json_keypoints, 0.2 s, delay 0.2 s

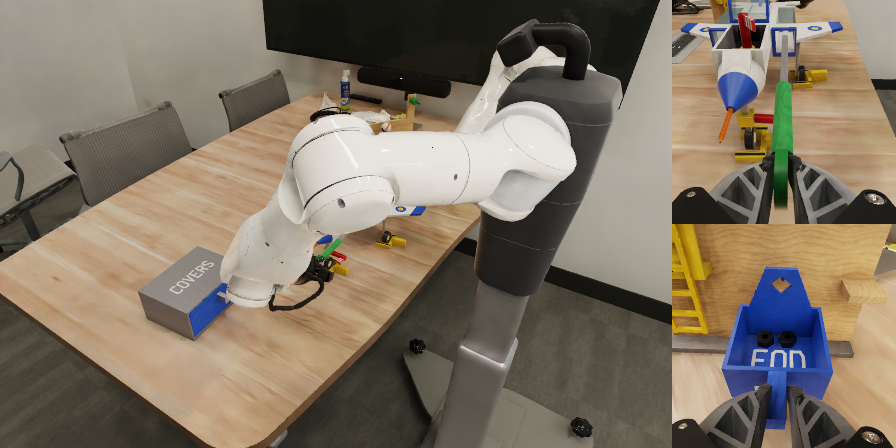R 388 -415 76, 71 -51 -49, -58 -81 0, 12. L 352 191 130, 2 -87 -50, -100 -1 -1, 7. Camera -65 823 744, 42 -71 -56, -86 -51 0
{"right": {"points": [302.8, -353.9, 134.1, 397.5, -401.8, 75.9, 379.0, -427.8, 76.0]}, "left": {"points": [349.7, 294.7, 189.8, 338.2, 190.7, 129.6, 365.0, 191.1, 129.8]}}

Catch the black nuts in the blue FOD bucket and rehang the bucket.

{"right": {"points": [307.8, -357.7, 133.0, 398.8, -410.9, 74.9, 387.1, -427.2, 75.0]}, "left": {"points": [349.7, 294.6, 190.0, 341.7, 190.7, 129.7, 361.7, 191.0, 129.8]}}
